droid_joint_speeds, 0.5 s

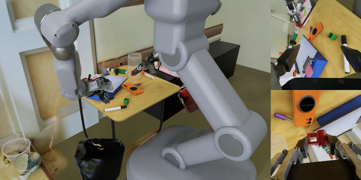R joints -28 35 -65 107 -96 -13 -32, 376 -97 118, 62 37 -69, -21 93 31, 42. L joints 38 -23 53 -85 45 -40 -27, 268 175 140, 21 -88 -43, -57 24 -78, 88. Camera -568 827 713, 62 -62 -48, -70 -71 0

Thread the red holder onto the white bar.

[0.05, 0.14, -0.13, -0.01, -0.44, 0.12, -0.33, 1.00, 0.00, 0.00, 0.00, 0.00, 0.00, 0.00, 0.00, 0.00]
